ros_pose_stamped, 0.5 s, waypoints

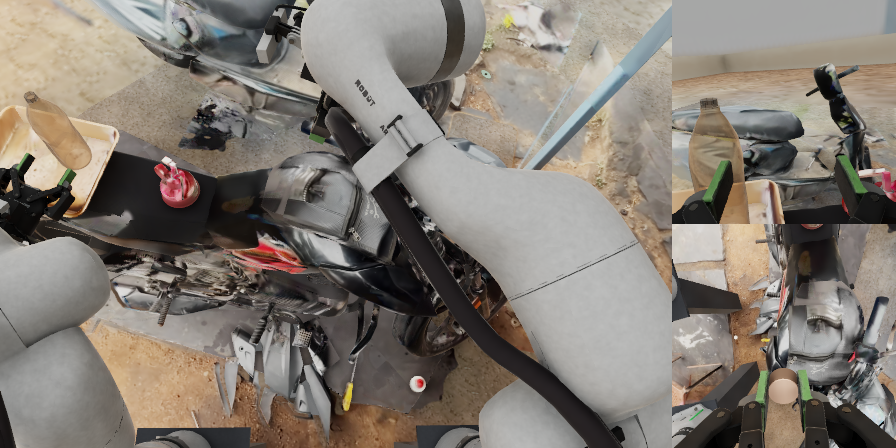R 493 6 1328, -6 26 -96, 97 -21 -11, 29. L 574 552 1084, 93 -35 7, -35 -94 -5, 89. Camera 72 1 1928, 40 -3 -92, -1 -100 2
right_pose: {position: {x: 0.4932, y: 0.0058, z: 1.3279}, orientation: {x: -0.776, y: -0.616, z: -0.061, w: 0.122}}
right_gripper: {position: 0.0286}
left_pose: {position: {x: 0.5737, y: 0.5524, z: 1.0840}, orientation: {x: 0.666, y: -0.139, z: 0.724, w: 0.114}}
left_gripper: {position: 0.0892}

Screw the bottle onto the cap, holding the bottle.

right_pose: {position: {x: 0.5012, y: -0.0037, z: 1.3281}, orientation: {x: -0.724, y: -0.686, z: -0.059, w: 0.047}}
right_gripper: {position: 0.0001}
left_pose: {position: {x: 0.5924, y: 0.6077, z: 1.0552}, orientation: {x: 0.689, y: -0.099, z: 0.717, w: 0.036}}
left_gripper: {position: 0.0893}
